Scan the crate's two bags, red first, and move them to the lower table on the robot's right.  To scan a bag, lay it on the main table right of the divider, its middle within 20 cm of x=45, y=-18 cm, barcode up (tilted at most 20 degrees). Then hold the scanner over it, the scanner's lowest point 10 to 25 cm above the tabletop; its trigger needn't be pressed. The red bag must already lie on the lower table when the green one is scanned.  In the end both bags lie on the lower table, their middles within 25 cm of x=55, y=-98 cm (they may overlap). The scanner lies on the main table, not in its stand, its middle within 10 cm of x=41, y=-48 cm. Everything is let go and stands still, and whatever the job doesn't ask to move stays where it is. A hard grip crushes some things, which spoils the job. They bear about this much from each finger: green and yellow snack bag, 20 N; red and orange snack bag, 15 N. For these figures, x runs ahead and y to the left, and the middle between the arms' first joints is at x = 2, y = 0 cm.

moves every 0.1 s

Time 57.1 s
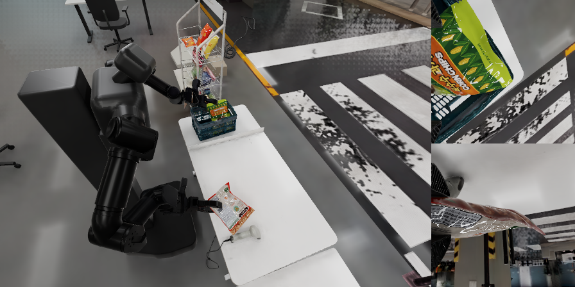C550 R505741350594533504533406493041e419660296 L495736540561567542579450463097e379660529

R520491470500507503500
R520491470500506504500
R520491471501506504500
R521492470500506504500
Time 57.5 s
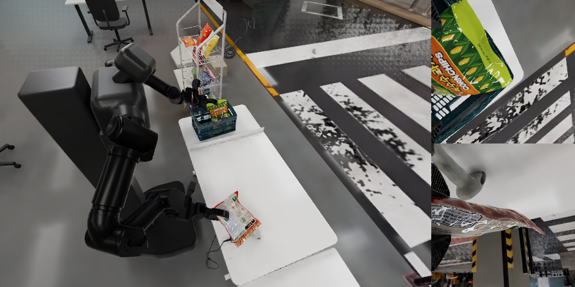C550 R512738337592539495539409489041e421654293 L495736540561567542579450463097e379660529

R521494470500506504500
R521495470500506503500
R520497470500506503500
R520499470500506503500
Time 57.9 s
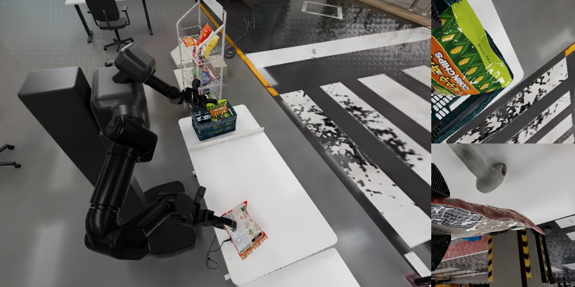C550 R519738326588545488543411484041e423651290 L495736540561567542579450463097e379660529

R520501469500506503500
R520502469500505503500
R520504469500505503500
R520506468500505503500
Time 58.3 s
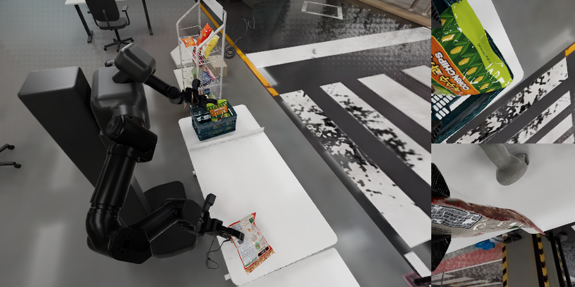C550 R526740314584551482547414480041e426649290 L495736540561567542579450463097e379660529

R521506468500505503500
R522506468500505502500e506505502
R521506469500505502500e507506503
R520507469500506503500
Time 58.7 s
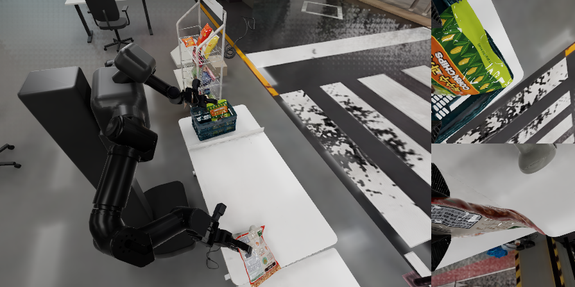C550 R533744301580555476550417476041e429650290 L495736540561567542579450463097e379660529

R520506469500506503500
R522505470500505502500
R521506469500505502500
R521507469500505503500
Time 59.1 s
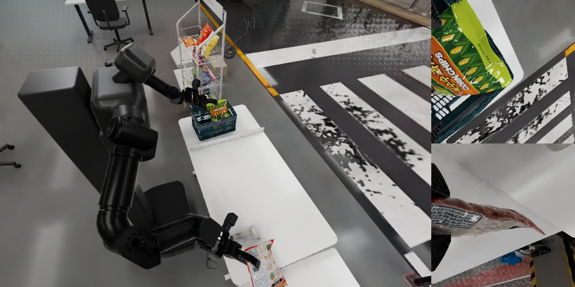C550 R541747289575559471553420472041e434652291 L495736540561567542579450463097e379660529

R520507469500505503500
R521506469500505503500
R520507469500506503500
R521507469500506503500
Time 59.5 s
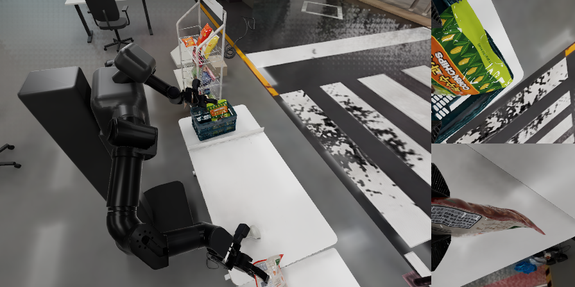C550 R548751277569564466555423468041e441654293 L495736540561567542579450463097e379660529

R520507470500505503500
R520506469500505502500
R521506469500505502500
R520508469500505503500
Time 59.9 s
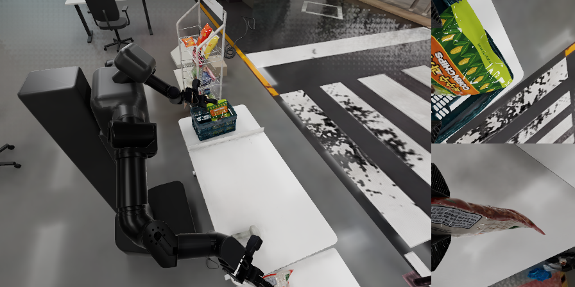C550 R555755265564567462556426464041e449658297 L495736540561567542579450463097e379660529

R517510473500505503500
R516512476500505502500
R512517483500504502500
R508520487500503501500
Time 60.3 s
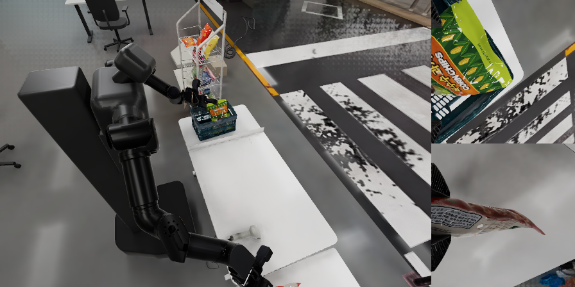C550 R561760256560569459557427461041e458664305 L495736540561567542579450463097e379660529

R505524494
R501527497
R500523499
R500516499
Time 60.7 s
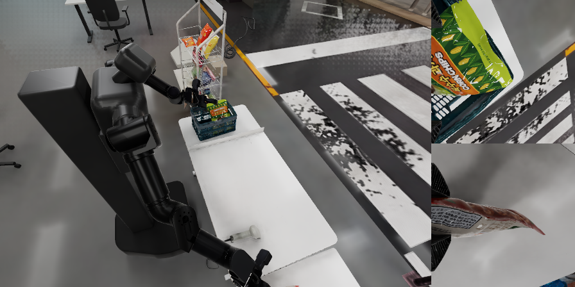C550 R561770256559569459557428461041e466669315 L495736540561567542579450463097e379660529

R498510500500501500530
R495508503500501500530
R493508506500501500523
R491511508501500500509
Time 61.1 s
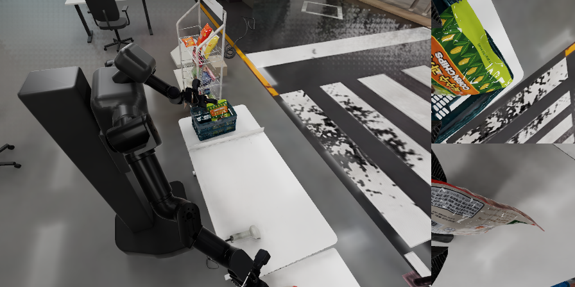C550 R560773257559569458556428460069e468671319 L495736540561567542579450463097e379660529

R490512509
R490513508
R491512509
R494507506
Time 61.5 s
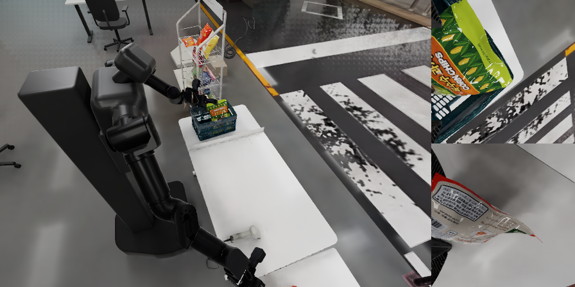C550 R557777259559569458557428460070e466672319 L495736540561567542579450463097e379660529

R495505504
R496505503
R495506503
R494507505
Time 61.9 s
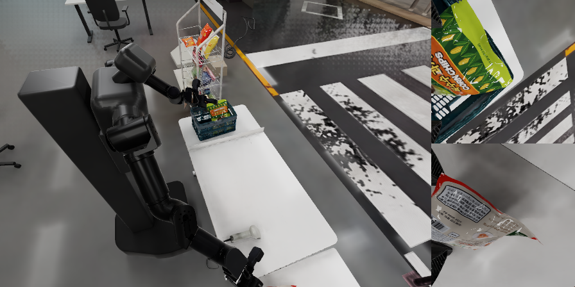C550 R555779260559569458557428460070e464673318 L495736540561567542579450463097e379660529

R494507505
R495507505
R497505503
R498503502
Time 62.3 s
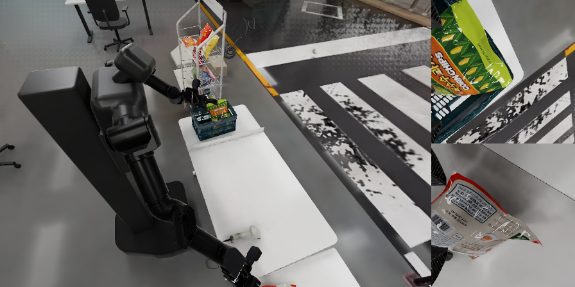C550 R553780261559569458557428460070e464674319 L495736540561567542579450463097e379660529

hold
R501501502
hold
hold
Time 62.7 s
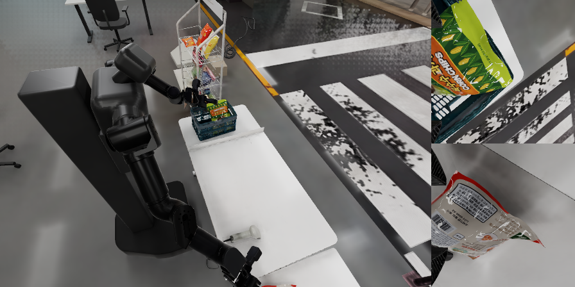C550 R553781261559569458557428460070e464674319 L495736540561567542579450463097e379660529

hold
hold
hold
hold
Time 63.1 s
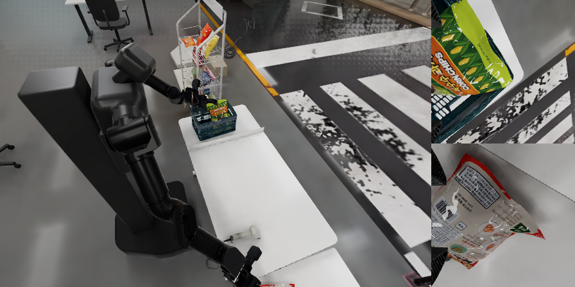C550 R553781262559569459557428460070e463674318 L495736540561567542579450463097e379661529

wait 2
R494494503 L500507501
R489488507 L501514502500499501500
R484479511 L500522502
R481475515 L501525502500498500500
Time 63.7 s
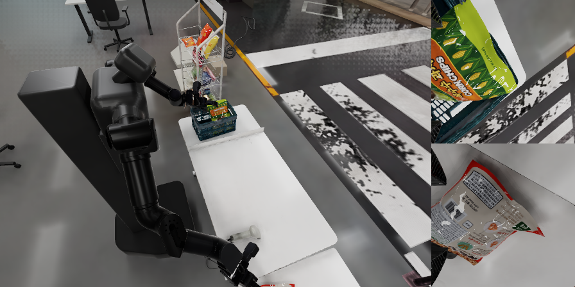C550 R549775265559569458556428460070e453670308 L495742541561567543579451465097e380664527

R482476515 L500525503
R484474513 L500524502
R485470510 L500525503
R489470508 L500524501
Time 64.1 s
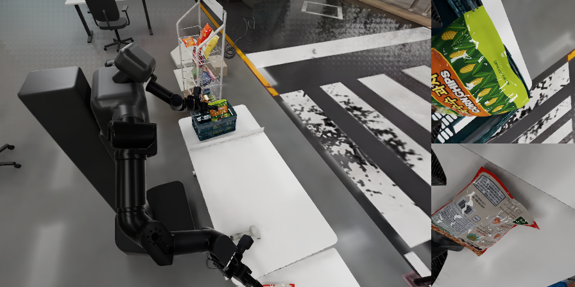C550 R542764269559569458556428460070e443662298 L496752541560567543580450466097e383670523

R491470507 L501522502
R491467506 L503520503
R493467505 L503518503
R494473505 L510513509
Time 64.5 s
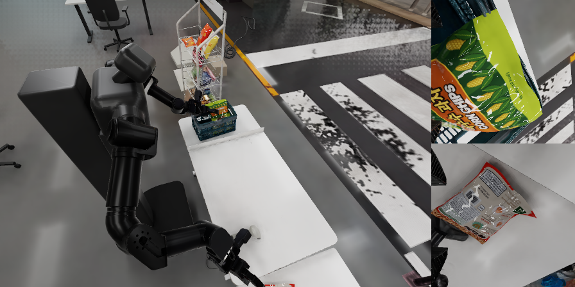C550 R539752272559569458556428460070e439654292 L497759542560567543580451465097e385674519

R494478504 L518508513500500499500
R497487502 L521499516499499492500
R500495500 L519493515499499486500
L512493513499498488500e499510489
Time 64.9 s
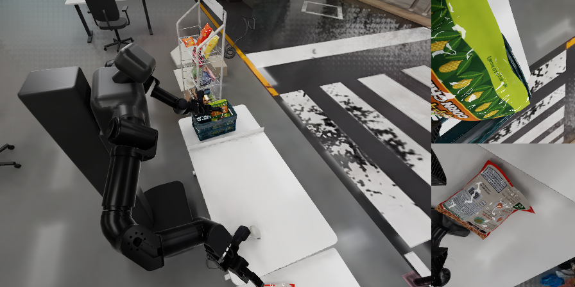C550 R538748273559569459556428460070e437651290 L506758546568560542573441466097e389676517

L506497509499498491500e498509490
L500495502500502494494
L494494497502505497494
L493493495503507498489
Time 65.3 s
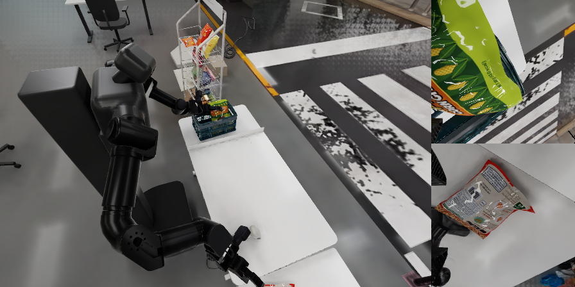C550 R538747273559569459556428460070e437650290 L506756547575553540566435463091e386677516

L494493493503507498492
L493494493503507498489
L493495492502508498492
L493495493502508499489
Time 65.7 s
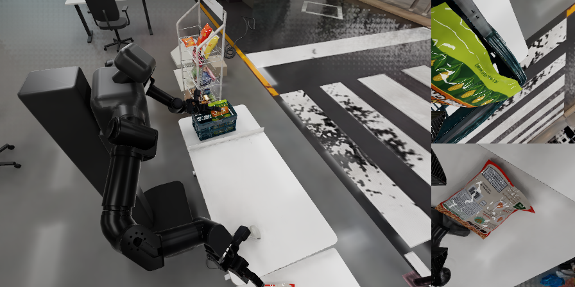C550 R538747273559569459557428460070e437650290 L504753545580549534559434454080e382674519

L493495494502507499492
L495498495502504499495
L496499495502504499493
L496497494502506499494
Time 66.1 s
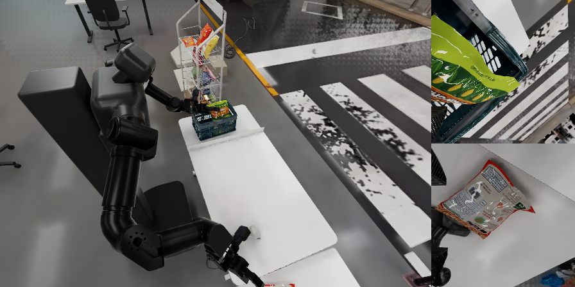C550 R538747273559569459557428460070e437650290 L502751543584546529554434448071e380671521

L495498496501505500495
L495497497501505499492
L495496495502506498493
L496499497502504499495
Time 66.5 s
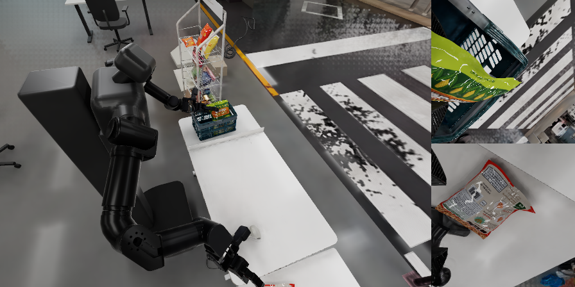C550 R538747273559569459557428460070e437650290 L501750542587544524549435442063e378669522

L498501498501502500488
L498501499500501501488
L499501499500501501488
L499501499500500500488
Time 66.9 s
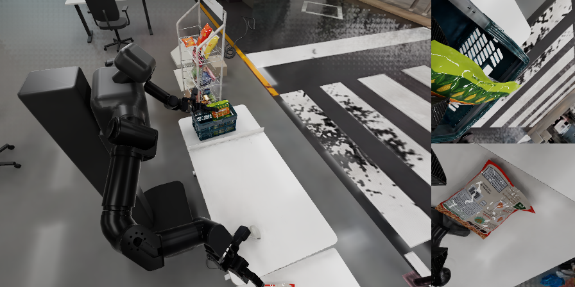C550 R538747273559569459557428460070e437650290 L500750542587544523549435441053e378669523

L499501499500500500488
L499501499500500500488
L500501499500500500488
L500501499500500500494
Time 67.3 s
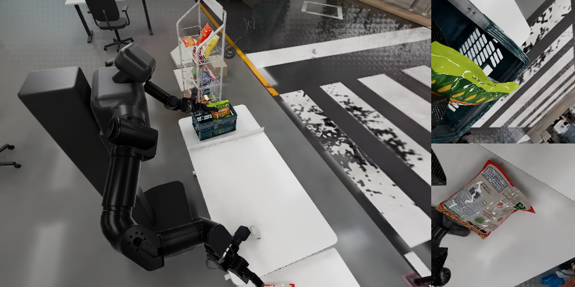C550 R538747273559569459557428460070e437650290 L500750542587544523549435441050e378669523

L500500499500500500494
L500500500500500500494
L499500500500500500504
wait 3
L497491501
L493481502
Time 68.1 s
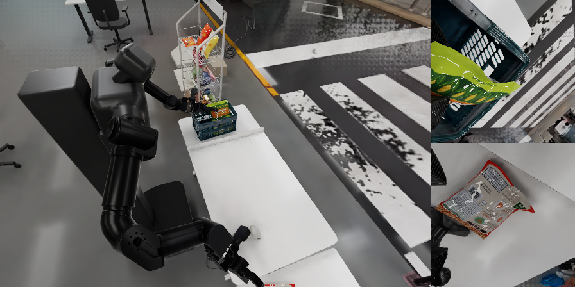C550 R538747273559569459557428460070e437650290 L499748541586545523549435441050e376666524

L490463504
L488450505
L491444502
L493443498
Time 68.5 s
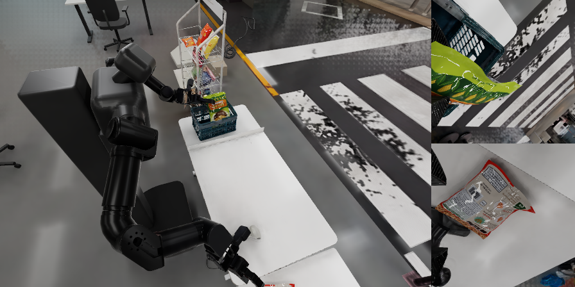C550 R538747273559569459557428460070e437650290 L494730543586545524550436442050e371650532

L495443496
L495443496
L496444495
L496443494
